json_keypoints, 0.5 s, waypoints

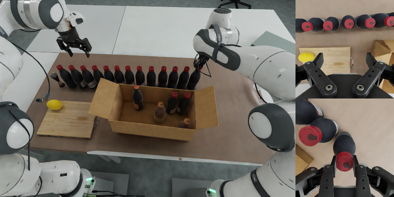R 641 -263 197, 0 0 -100, 69 -72 0, 32. L 556 399 333, -1 1 -100, -2 -100 -1, 87. Camera -7 -3 871, 52 5 -85, 7 -100 -1
{"right": {"points": [640.5, -263.5, 316.6, 622.8, -244.5, 196.6, 658.5, -282.0, 196.6]}, "left": {"points": [557.2, 397.9, 452.9, 555.4, 344.9, 332.6, 557.4, 452.3, 333.2]}}

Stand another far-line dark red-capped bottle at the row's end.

{"right": {"points": [638.3, -262.9, 317.7, 607.0, -229.6, 197.7, 670.2, -295.7, 197.7]}, "left": {"points": [557.4, 398.1, 452.9, 555.6, 344.9, 332.7, 557.7, 452.5, 333.1]}}
